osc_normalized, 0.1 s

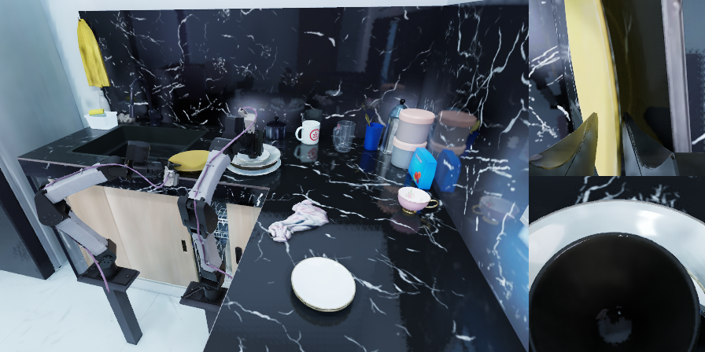R 393 -295 86, 95 -17 -25, -17 -99 0, 76. L 268 -7 23, 72 -60 -33, -32 13 -94, 16. Camera -626 -579 549, 85 20 -49, 23 -97 0

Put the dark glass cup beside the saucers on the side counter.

[-0.010, 0.002, 0.047, -0.004, -0.023, 0.000, 0.07, -0.028, 0.009, 0.013, -0.004, -0.001, 0.004, 0.64]
